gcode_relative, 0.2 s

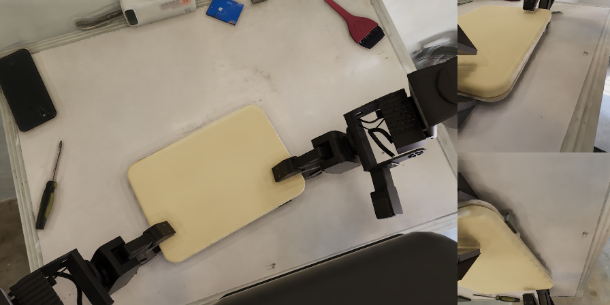R 287 -107 31, 1 78 -63, 8 62 78, 50. L 246 141 31, 27 -73 -63, -28 56 -77, 49. Camera 166 43 756, 25 -8 -96, -30 -95 0

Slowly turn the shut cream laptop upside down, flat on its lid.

T1 G91 G1 X1.0 Y-4.0 Z0.5 A0.0 B0.0 C0.0 S49.6
T2 G91 G1 X-1.3 Y4.7 Z0.3 A0.0 B0.0 C0.0 S49.5
